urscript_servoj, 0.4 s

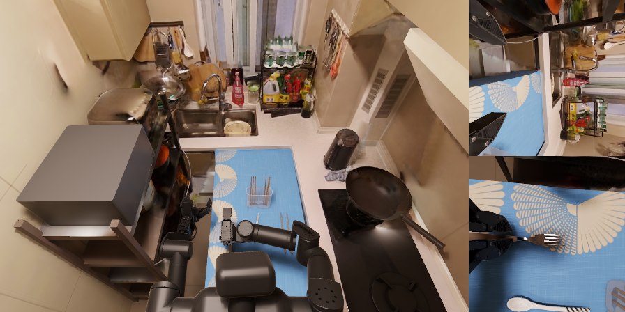R joints -59 -14 85 -88 -132 15 -79, 404 61 35, 21 1 -98, 3 -100 -1, 12. L joints -1 9 0 -119 8 43 -6, 584 220 190, 95 -15 -28, -15 -99 1, 108. Camera -106 -5 1306, 66 3 -75, 2 -100 -3
servoj([-1.0352, -0.2460, 1.4907, -1.5289, -2.3062, 0.2670, -1.3855]) # right
rq_move(226) # right
servoj([-0.0233, 0.1517, -0.0006, -2.0828, 0.1476, 0.7475, -0.0966]) # left
rq_move(0) # left

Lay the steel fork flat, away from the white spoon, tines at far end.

servoj([-1.0755, -0.2292, 1.5780, -1.5101, -2.3335, 0.2121, -1.3294]) # right
rq_move(255) # right
